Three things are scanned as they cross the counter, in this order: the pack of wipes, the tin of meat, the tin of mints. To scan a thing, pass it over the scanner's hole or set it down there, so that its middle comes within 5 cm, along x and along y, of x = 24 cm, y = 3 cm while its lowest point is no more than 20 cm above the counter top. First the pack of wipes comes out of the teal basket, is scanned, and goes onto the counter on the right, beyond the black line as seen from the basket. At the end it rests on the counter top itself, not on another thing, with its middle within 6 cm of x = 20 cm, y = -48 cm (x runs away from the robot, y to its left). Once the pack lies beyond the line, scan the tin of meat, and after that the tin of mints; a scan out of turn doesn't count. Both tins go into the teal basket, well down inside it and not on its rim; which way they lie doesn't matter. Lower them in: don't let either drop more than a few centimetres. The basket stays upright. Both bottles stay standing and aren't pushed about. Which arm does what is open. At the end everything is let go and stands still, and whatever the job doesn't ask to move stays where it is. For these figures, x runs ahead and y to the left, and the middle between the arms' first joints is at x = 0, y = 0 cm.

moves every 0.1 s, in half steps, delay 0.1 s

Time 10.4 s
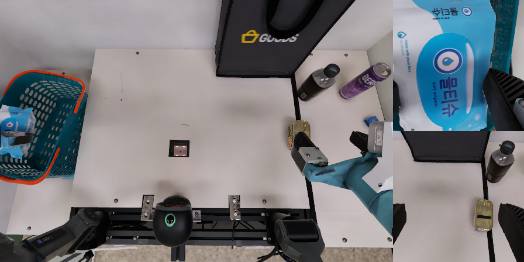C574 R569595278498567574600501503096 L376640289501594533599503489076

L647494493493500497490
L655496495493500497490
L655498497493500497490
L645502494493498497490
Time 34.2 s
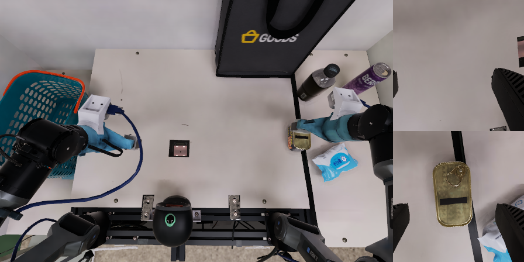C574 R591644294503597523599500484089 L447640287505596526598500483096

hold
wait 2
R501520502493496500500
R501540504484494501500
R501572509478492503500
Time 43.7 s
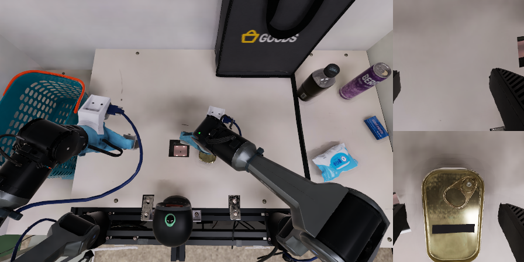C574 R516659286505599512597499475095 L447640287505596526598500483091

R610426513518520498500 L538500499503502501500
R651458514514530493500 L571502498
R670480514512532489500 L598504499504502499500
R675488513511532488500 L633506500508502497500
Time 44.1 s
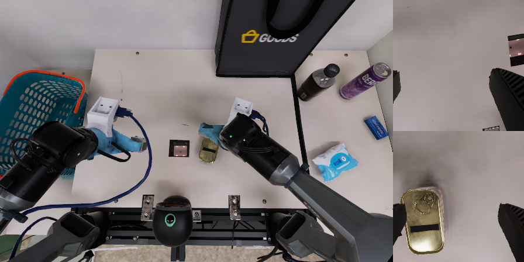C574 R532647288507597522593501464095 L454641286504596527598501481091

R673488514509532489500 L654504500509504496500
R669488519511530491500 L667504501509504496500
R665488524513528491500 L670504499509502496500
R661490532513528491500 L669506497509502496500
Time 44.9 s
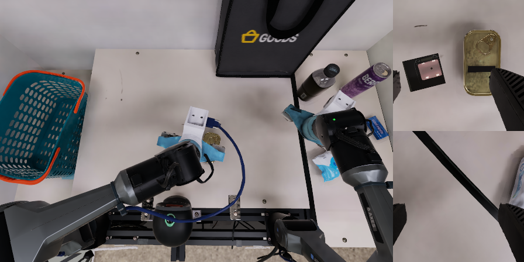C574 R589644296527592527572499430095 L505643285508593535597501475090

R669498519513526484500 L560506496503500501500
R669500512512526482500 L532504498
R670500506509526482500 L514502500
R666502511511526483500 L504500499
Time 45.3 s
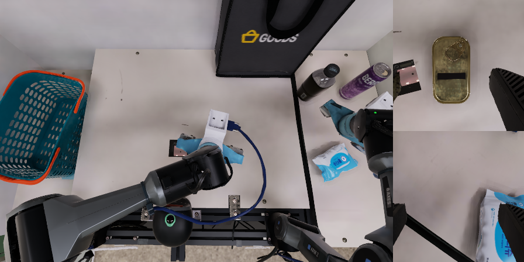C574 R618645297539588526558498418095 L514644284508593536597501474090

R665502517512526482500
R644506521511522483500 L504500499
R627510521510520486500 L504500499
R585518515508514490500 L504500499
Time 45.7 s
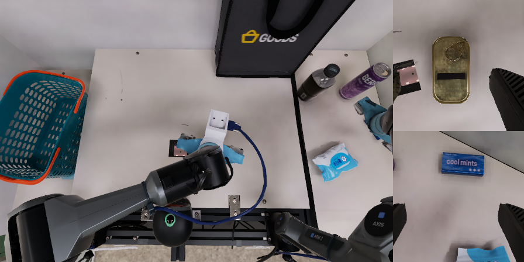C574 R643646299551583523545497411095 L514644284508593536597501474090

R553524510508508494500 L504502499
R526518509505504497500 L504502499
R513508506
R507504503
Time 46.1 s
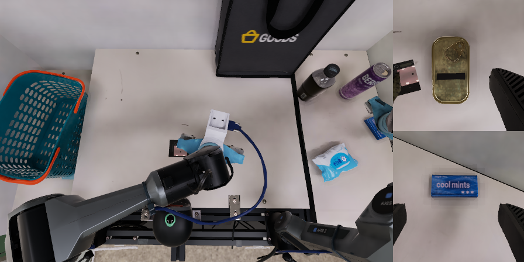C574 R652650300555581522541498409095 L515644284508593536597501475090

R504502502
R504502502
R504504502
R504502502
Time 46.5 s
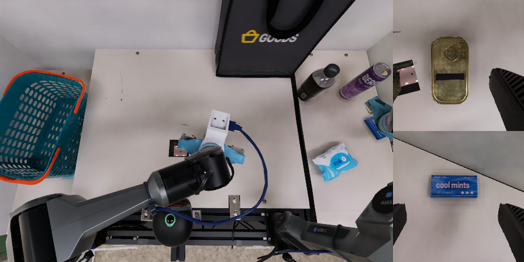C574 R652650300555581522540498409095 L515644284508593536597502475090

R504502502
R504502502
R504502502
R504504502
R504502502
R504502502
R504502502
R504502502
R504502502
R504502502
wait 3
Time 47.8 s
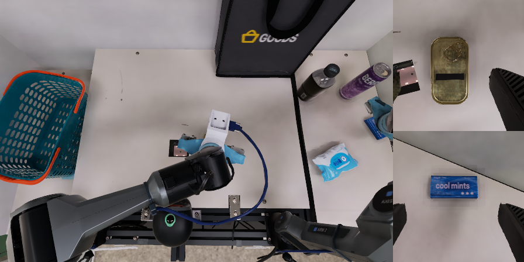C574 R652650301555581523540498409095 L515644284508593536597502475090

hold
R512512507 L501512502493502500500
R524526510 L503526501483502499500
R544548519 L506556501467504501500
R559562523 L506582501455504501500
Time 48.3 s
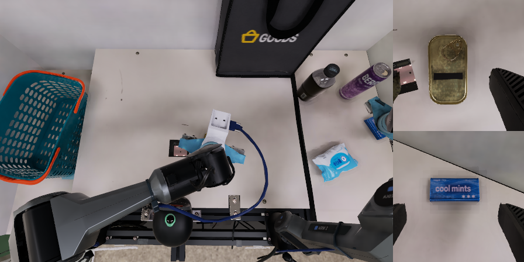C574 R656654302554581523540499408095 L516648284508595529597500474090

R554568524 L503592498461504507500
R544566519 L501592494471502510500
R524550510 L501570494482500509500
R512534507 L502552496488500508500
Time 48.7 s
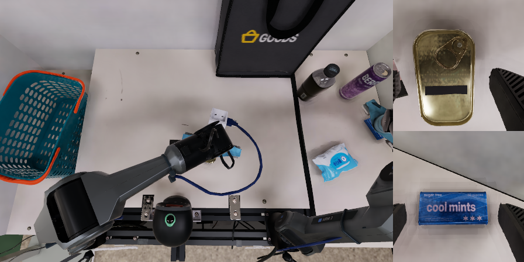C574 R663665305554581522540498408095 L515662284503599513596501473090

R505516504 L503526498494500502500
R500506500 L503510498
R498504497 L502500499
R498504497
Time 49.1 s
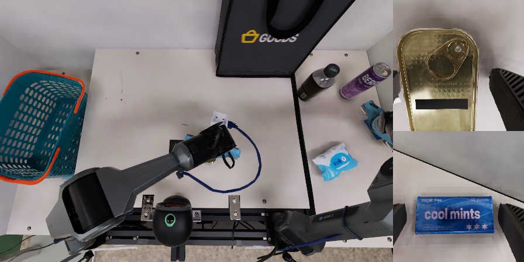C574 R664668306555580523540499408095 L515667284499599510596503473090

R497504495
R497504495
R497504495
R497504495
R497504495
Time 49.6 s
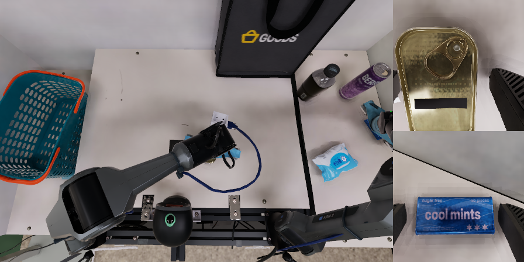C574 R664668306555580523540499408095 L515667284500600509596502473090

R497504495
R497504495
R497504495
R497504495
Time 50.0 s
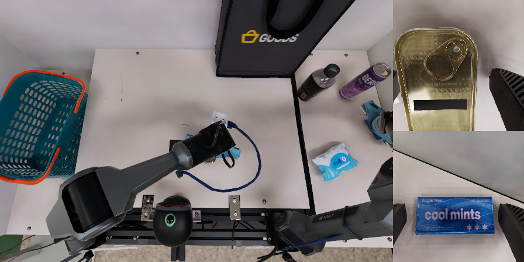C574 R664668306555580523540499408095 L515667284501600509596502473090

R498502497
R498502497
hold
hold
hold
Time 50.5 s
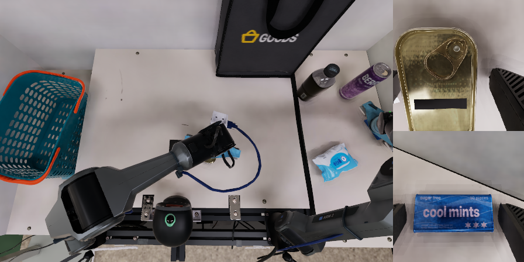C574 R664669305555581523540499409095 L515667284501600509596502473090

hold
R500498500500502500460 L500500500500500500460
R500498500500500500460 L500500500500500500460
R500498500500500500460 L500500500500500500460
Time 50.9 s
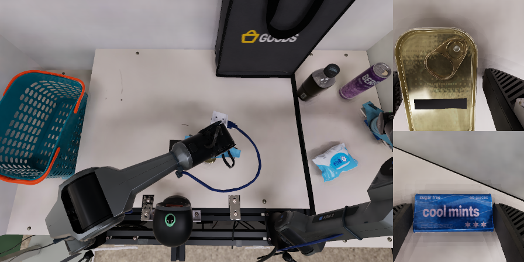C574 R664669305555581523540499408078 L515667284501600509596502473057

R500498500500500500460 L500500500500500500460
R500498500500500500460 L502500499500500500460
R500498500500500500460 L500502500500500500460
L500500500500500500460
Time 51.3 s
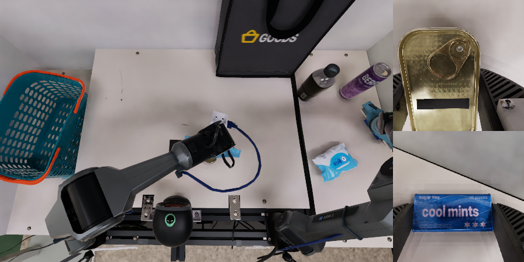C574 R664669305555581523540499408078 L515667284501600509596502473056

R500486500 L500484500503500498490
R500472500 L502466499504500495490
R496446501 L496436501511500491490
R491418501 L491406504516500484490
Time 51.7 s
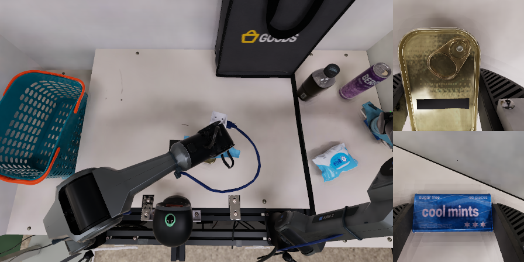C574 R663668305554581522541498409078 L515665284502600510596501473056

R485404503 L482396505522500486490
R476404504 L477398506524502486490
R474426505 L482422505521502491490
R477442506 L486442504516500494490
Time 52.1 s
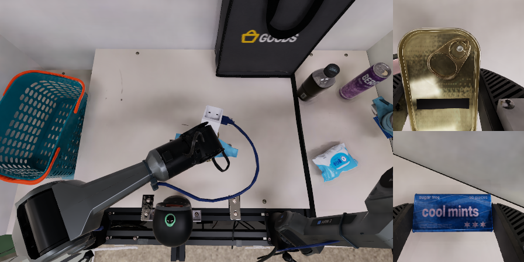C574 R662656304554581521539498408078 L512650284510598519596496473056

R486462507 L495464503511500498490
R493474507 L497478502506500498490
R497480509 L498486501
R497480509 L501488502
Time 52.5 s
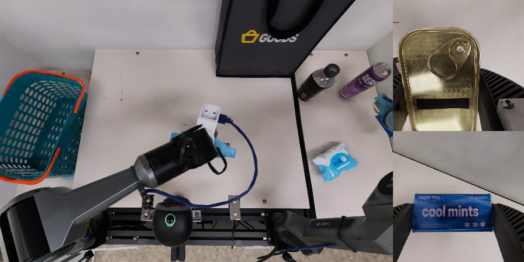C574 R660652303554581521539497408078 L511646284511597523596495472056

R497480509 L502488503
R498480511 L502486503
R498480511 L502486503
R498480511 L502486503
R497480509 L502486503
R498480508 L502486503
R498484508 L502488503
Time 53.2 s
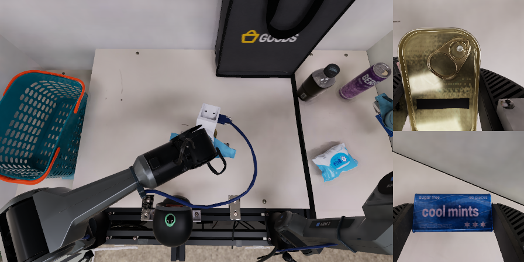C574 R659652304554581521539498408078 L511646284511597523596495472056

R500486507 L502492503
R499486506 L503494501
R499488506 L503494501
R499488506 L503496501
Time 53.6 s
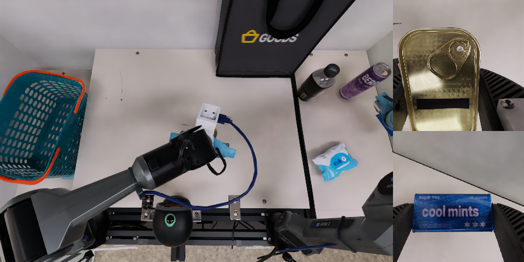C574 R660651304554581521539498408078 L511645284512596524596495472056

R499488506 L503496501
R499488506 L503496501
R499488506 L503496501
R499488506 L501496502
R499492503 L501496502
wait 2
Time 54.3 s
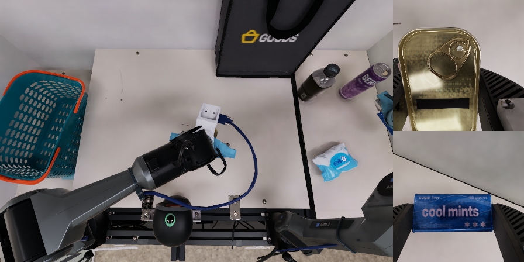C574 R659650305555581522540498408078 L511645284512596524596495472056

hold
R480500499500492500490 L479498502
R461498495500484500490 L459500503499500503490
R427500491500470500490 L421506505500500507490
R403504492501458502490 L393510509498500508490
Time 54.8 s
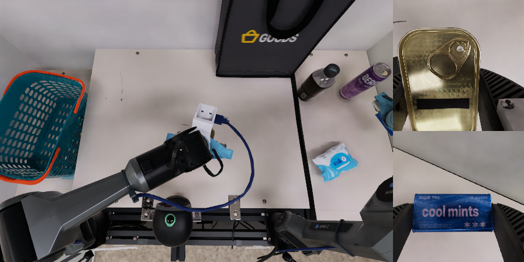C574 R654649303553581526546498411078 L506644284511596524596496472056

R386504492501450502490 L361512516498500508490
R379504492503446501490 L345508524498500508490
R375502492500446500490 L340506530
R373502494500446500490 L340504535
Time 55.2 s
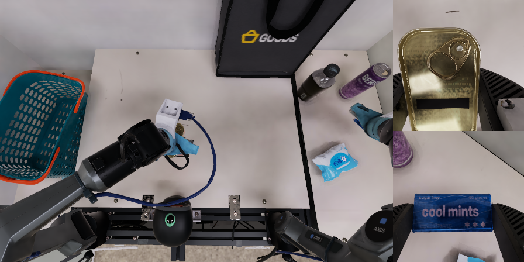C574 R637649301543582538567499426078 L483643287506597524596500474056

R363502493498442501490 L341502536499500498490
R354504494498438501490 L344502537
R345508491501434502490 L349502536
R337512484501432502490 L351504537
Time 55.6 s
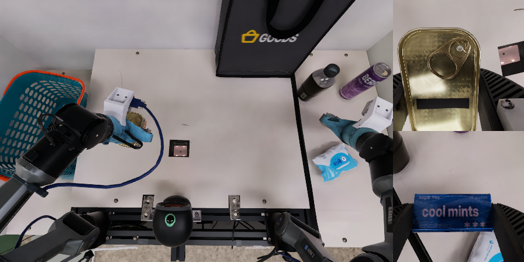C574 R613647300528582551588499453078 L455642293505597523597501476056

R334516479501430502490 L351504537499504498490
R334518474501428502490 L351502540
R336522468501428502490 L349500544
R339524461501430502490 L347502545499502498490
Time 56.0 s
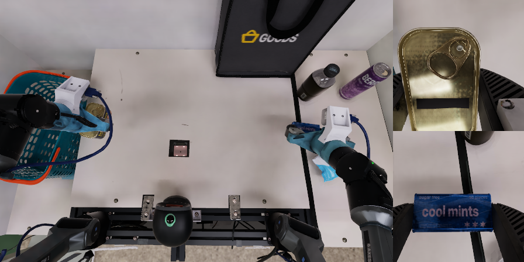C574 R586648297504580559600500493078 L428641300505597524597501476056

R339524464500430500490 L345508539502502499490
R339524468498432501490 L344510530503500498490
R339524471498432501490 L344512530506500501490
R341522471498434501490 L344512532507500503490
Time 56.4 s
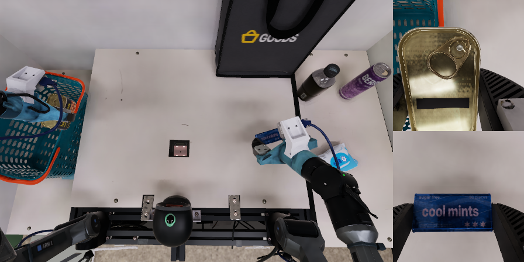C574 R558651291478580556593500536078 L400641306503597525597503477056

R342524473498434501490 L351538537504500502490
R344526475497436499490 L360562539501500502490
R359530479498442501490 L406612532492500498490
R373534486499450503490 L446648527483500497490
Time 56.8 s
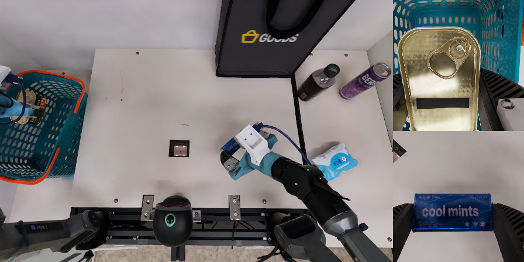C574 R531654285458580542571501570078 L374647311500597526597506478056

R417544495501468502490 L483670521477502494490
R455554501502484499490 L499680517473502492490
R483556504 L507676510478502493490
R501558502 L507668507484500494490
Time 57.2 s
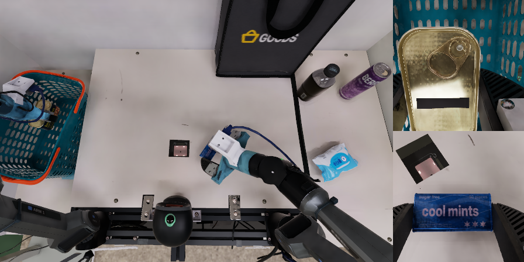C574 R516659284448579533556501583078 L370674313503599513597500476056

R507550500 L503640505492498498490
R508544497 L504620502
R509536496495502496490 L506590498
R508530494495502496490 L505566497
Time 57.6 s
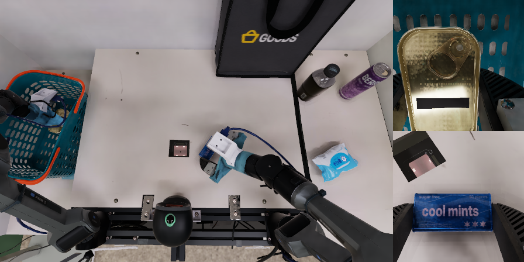C574 R516664285448578535556500583078 L370695314503600508597499476056

R507524493495502496490 L507540496
R508522490495502496490 L508524494
R509522492493502497490 L510518493
R508522490493502497490 L512516492
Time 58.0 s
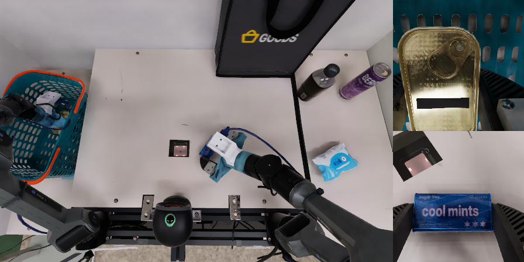C574 R516665285449578536556499583078 L370700315502600508597500476056

R508520490493502497490 L512516492
R507520488493502497490 L512516492
R508520490493502497490 L512516492
R508520490493502497490 L512516492
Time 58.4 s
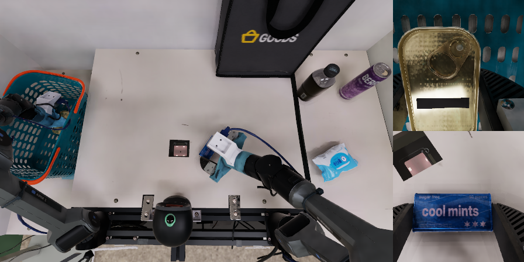C574 R516665285449578536556499583078 L370700315502600508597500476056

R508520490493502497490 L512516492
R508520490493502497490 L512514492
R508520490493500497490 L508510494
R508520490492500496490 L503504498
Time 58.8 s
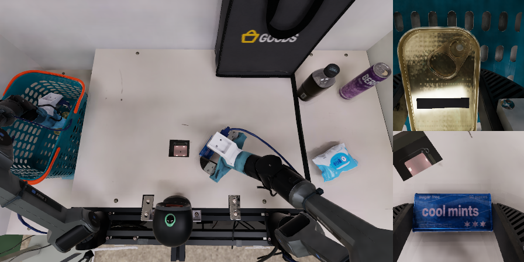C574 R516665285449578536556499583078 L371702313504600507597498477056

R507520488492502496490
R505518489493502497490
R506518491493502497490
R507518493495500496490
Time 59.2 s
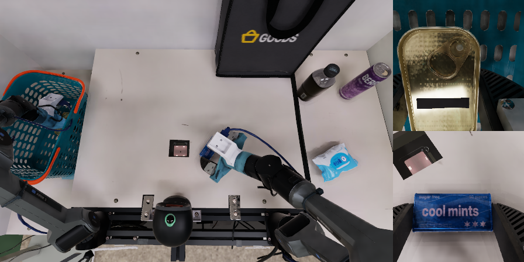C574 R516666285449578536557499582078 L371702314504600507597498477056

R507518493493502497490
R506518491493502497490
R506518491493500497490
R506518491495500496490
R504518492495500496490
R504518492493500497490
R507518493493502497490
R506516491495502496490
R504516492
R506516494496500498519 L500500500500500500519
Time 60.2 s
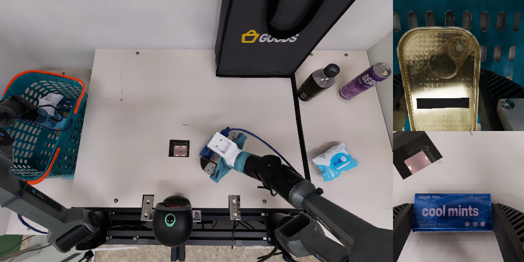C574 R516666285449578536557499582078 L371702314504600507597498477056

R507514493494500499519 L500498500500500500519
R506512491493500497516 L500478500500500500515
R505508489493502497500 L500458500
R503500491494502499500 L500420500
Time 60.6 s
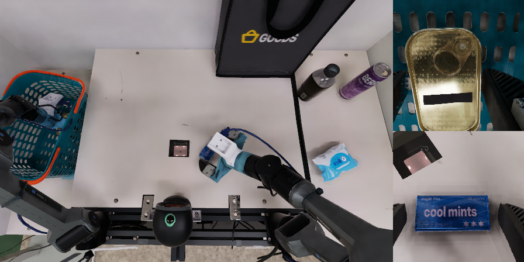C574 R517666285450579535557499582095 L371701314504600508597498477073

R503490493 L501392497501500497500
R502476496 L499360491505500497500
R501468494 L497342485508500497500
R503456493 L498332482512500497500
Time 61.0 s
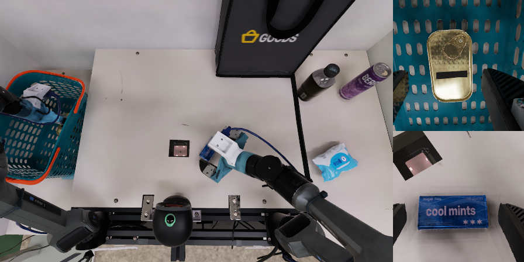C574 R517663285450579536557499582095 L370683315504599511597499476073

R507448493493502500500 L499328481516500499500
R544450494489514495500 L533342478518502502500
R581456499486528490500 L565356475521504506500
R625466503482544488500 L613408468510508501500
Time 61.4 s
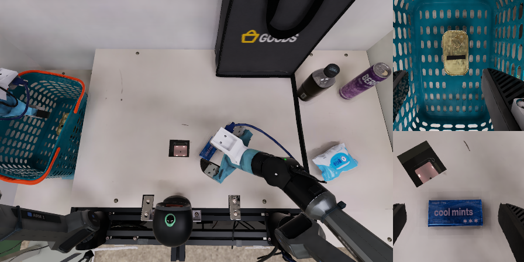C574 R519653284450579535559502581095 L371654313502598522597503477073

R653472506478554486500 L650456462499512496500
R666474504477560487500 L672492462492512491500
R668474503477560487500 L676504464489512491500
R664474501477558487500 L669506464490510492500
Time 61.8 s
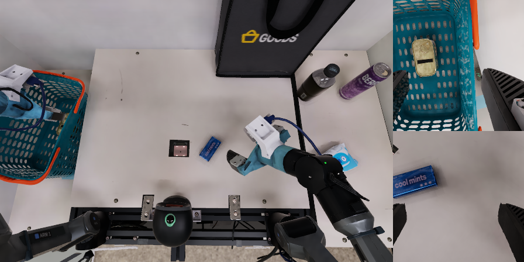C574 R543646286467586540581503559095 L395644308505597525595503469073

R660474501478558488500 L665506462489510495500
R639478499481550489500 L661508460493510497500
R621484498482544491500 L659510456496508501500
R589496496482532495500 L658510459498508501500
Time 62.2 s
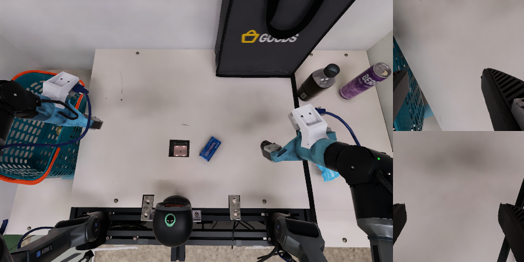C574 R568639288485590540595501532095 L424645302510597520592498462073

R566502494485526496500 L656510463501508502500
R537508494489516498500 L656510468501508502500
R521512496490508499500 L656510468501508502500
R509514496491504501500 L657512469501506502500
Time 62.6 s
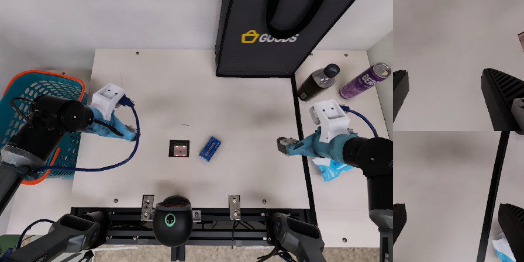C574 R578637288493592538598499520095 L452646296511598519589498455073

R508514497492504503500 L658514474502506503500
R505514497494504502500 L659512475504506502500
R506514498494504502500 L660510477504508502500
R503514498494504502500 L659510475503508501500
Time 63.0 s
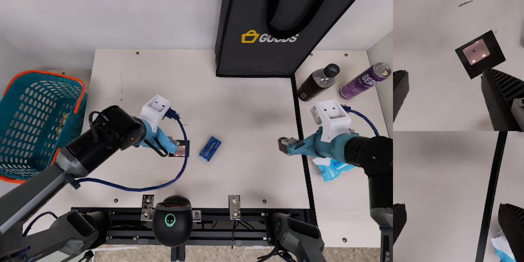C574 R578637288493593537598500519095 L480648290512598518586499449073

R503514498494502502500 L657510476503508501500
R503514498494502502500 L634510478504506502500
R503514498494502502500 L613510482502506503500
R503514498494504502500 L578510487502504506500
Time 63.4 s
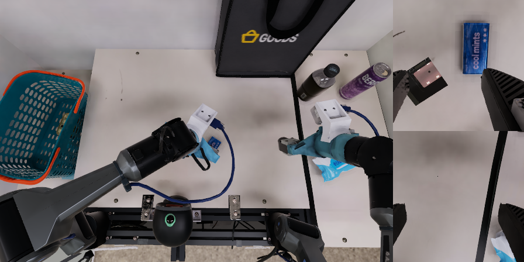C574 R578637288493593537598500519095 L506650285515597519583499444073

R505514497494504502500 L555510489
R503514498494502502500 L526508495
R503514498494502502500 L507506500
R503514498494502502500 L497504502
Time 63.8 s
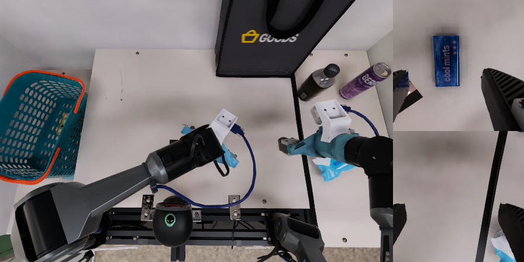C574 R578637288493593537598500519095 L516651283514597519582499443073

R503514498494504502500 L495504503
R503514498494504502500 L497504502
R503514498494502502500 L497504502
R503514498494502502500 L497504502
R503514498494502502500 L497504502
R503514498494504502500 L497504502
R503514498494504502500 L497502502
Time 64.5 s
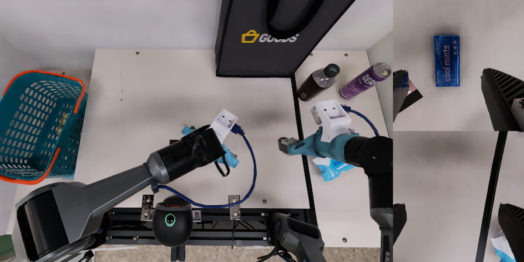C574 R578637288493593537598500519095 L516651284513597519582500443073

R503514498494502502500
R503514498
R503514498494502502500
R503514498494502502500
R503514498494502502500
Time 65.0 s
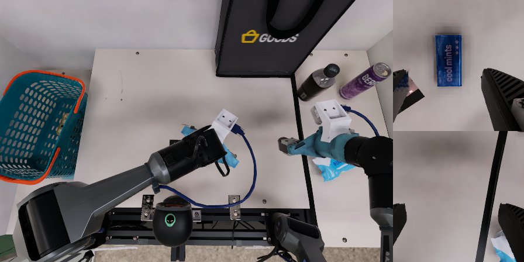C574 R578637288493593537598500519095 L516651284512597520582501443073

R503510498
R503510498
R503510498
R503510498
R503510498
R503510498
R503510498
R503510498
